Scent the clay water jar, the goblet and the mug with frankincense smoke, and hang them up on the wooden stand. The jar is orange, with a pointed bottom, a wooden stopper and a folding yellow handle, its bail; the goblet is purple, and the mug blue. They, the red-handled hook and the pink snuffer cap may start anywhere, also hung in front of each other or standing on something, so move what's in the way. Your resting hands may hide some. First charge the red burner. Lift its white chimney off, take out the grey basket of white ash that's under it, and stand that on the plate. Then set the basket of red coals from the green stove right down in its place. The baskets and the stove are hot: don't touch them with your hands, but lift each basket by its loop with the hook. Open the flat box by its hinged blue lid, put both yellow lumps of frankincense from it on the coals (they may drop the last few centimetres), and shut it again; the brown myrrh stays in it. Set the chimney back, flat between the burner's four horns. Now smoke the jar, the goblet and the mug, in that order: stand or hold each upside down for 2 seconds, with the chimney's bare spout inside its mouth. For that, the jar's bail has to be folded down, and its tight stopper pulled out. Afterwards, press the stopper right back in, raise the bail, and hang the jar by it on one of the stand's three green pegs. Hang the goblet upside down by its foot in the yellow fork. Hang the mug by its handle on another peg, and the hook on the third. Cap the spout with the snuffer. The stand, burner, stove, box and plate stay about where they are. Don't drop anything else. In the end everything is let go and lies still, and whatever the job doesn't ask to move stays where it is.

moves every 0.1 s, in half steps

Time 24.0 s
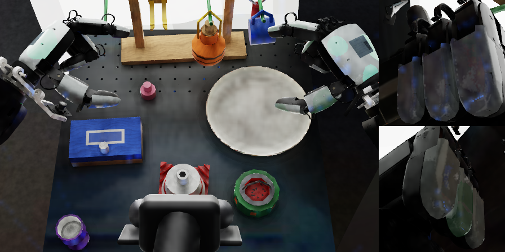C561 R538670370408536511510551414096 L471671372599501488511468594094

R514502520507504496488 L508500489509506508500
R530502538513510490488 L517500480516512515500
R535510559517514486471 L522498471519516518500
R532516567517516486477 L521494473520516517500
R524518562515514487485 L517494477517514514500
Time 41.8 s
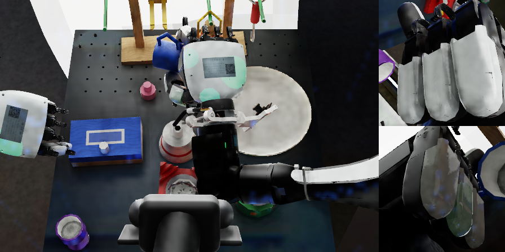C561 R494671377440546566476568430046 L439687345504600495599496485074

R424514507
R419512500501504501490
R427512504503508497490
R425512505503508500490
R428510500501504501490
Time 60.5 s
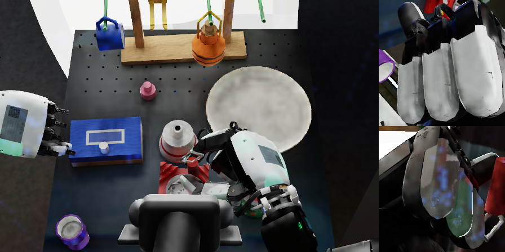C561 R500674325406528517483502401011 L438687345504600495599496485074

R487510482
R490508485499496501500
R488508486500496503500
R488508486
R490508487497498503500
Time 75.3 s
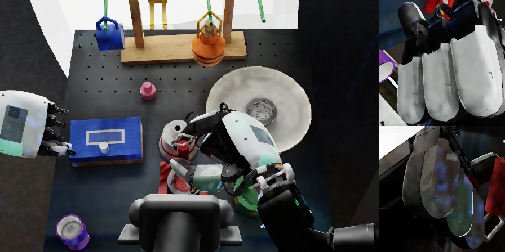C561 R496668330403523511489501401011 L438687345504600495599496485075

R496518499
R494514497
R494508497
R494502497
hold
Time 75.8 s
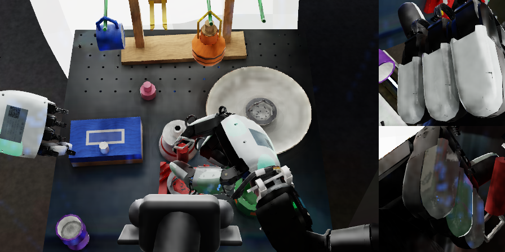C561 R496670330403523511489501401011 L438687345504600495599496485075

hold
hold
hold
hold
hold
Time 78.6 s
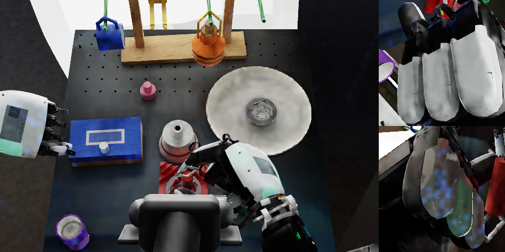C561 R498676321403523509490501400011 L438687345504600495599496485075

R504496501
hold
hold
hold
hold
hold
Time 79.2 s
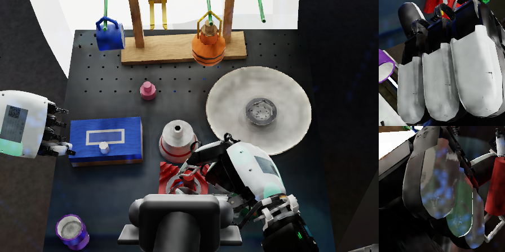C561 R498676321403523510490501400011 L438687345504600495599496485075

hold
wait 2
R519494524503502497500 L514500503507504496500
R536488546506504491500 L531502505514510491500
R539486546507506493500 L530502501510508493500
R541490556504508496500 L531504499510506493495
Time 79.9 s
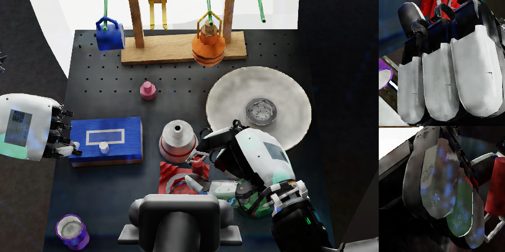C561 R502673327404526511489503401011 L442686346508600504598493480075

R538494564 L537502502515506490495
R541494576503504497500 L542504502517508488500
R535496559503506497500 L528504500510506493500
R532500559500506500500 L530506498510504493486
R528504566497504503500 L535504501514504491486
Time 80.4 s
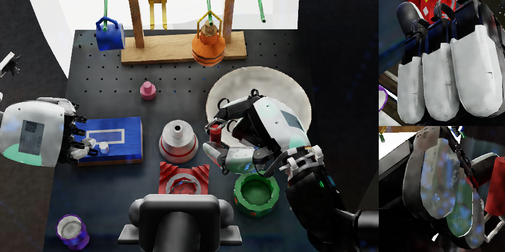C561 R509673340404526513487502401011 L450686348516597517596489474068

R528506575499504504500 L542506496515506490490
R524504559500506503500 L530504495511504491500
R524508556499504501500 L527506492510502493486
R522510560496504504500 L530506495515502493486
R525514572496506504500 L534506494518500490490
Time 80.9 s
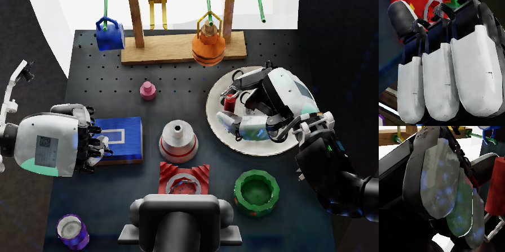C561 R515674355404523517483500401011 L457687348524592532594487468051

R519510555500506503500 L524506493510500493500
R519510552501504501500 L521508490508498494492
R525512558499504501500 L521506493517496494492
R529514567499506501500 L522510488517496494494
R525510552500508500500 L514508488510498496500
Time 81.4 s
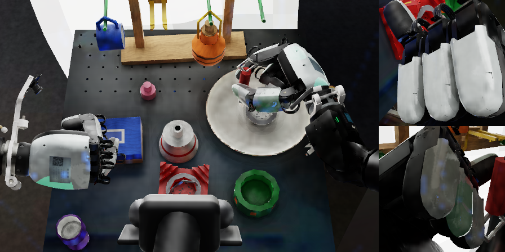C561 R523676369405522522477499403011 L463687346528585545594486468043

R523510551501506499500 L508510489510494498500
R525510558501506499500 L507510490517492500500
R528512563501506499500 L507514484514492500500
R522508549501506499500 L504512487508494500500
R513508541501504499500 L497514489510492501500
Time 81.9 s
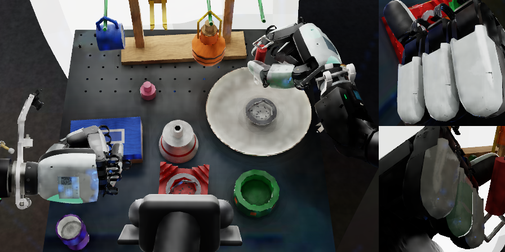C561 R530678381407523527472501404011 L464689345526577558595490471043

R508506535 L494516489513490504500
R502506532500502500500 L493520487509490506500
R505504530 L497516489506492506500
R502502521 L498512493504496504500
R499504510 L499514496503496503500
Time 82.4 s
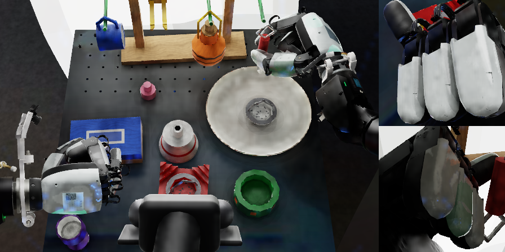C561 R531679387407523529471501404011 L462691343519573566597497476043

R496502504 L499516501503496503500
R496502501 L499520501503496503500
R496502501 L500518500
L499520501503498503500
L499514504
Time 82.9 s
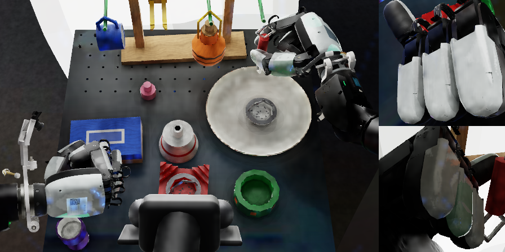C561 R531679387407524528471501404011 L462695344516571569597500478043

L499510501
L500504500
hold
hold
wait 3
R500500511
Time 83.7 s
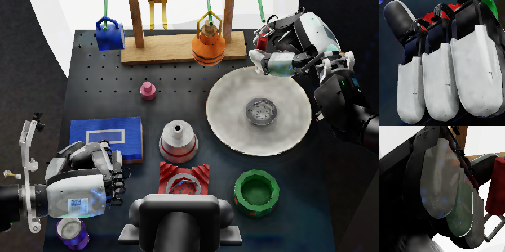C561 R530679388407523528471501404011 L462695344516571569598500478043

R500500523
R499500535
R495498537
R493500527
R493500521
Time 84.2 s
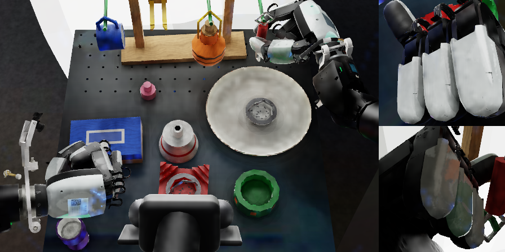C561 R531679394407523529471501404011 L462695344516571569598500478043

R495500520
R495500520
R495498517
R495500511
R497506506
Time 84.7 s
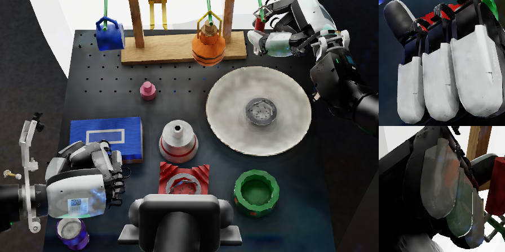C561 R530679398407523529471501404011 L462695344516571569598500478043

R497512503
R499516501
R499514499
R499508499
hold
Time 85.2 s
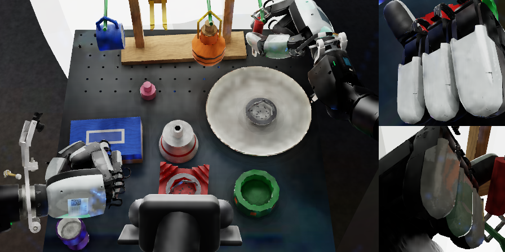C561 R530681398407523528471501404011 L462695344516571569598500478043

R500500500500502500535
R500500500500502500535
R500500500500500500526
R501502499499498499515
R500502500499500499510
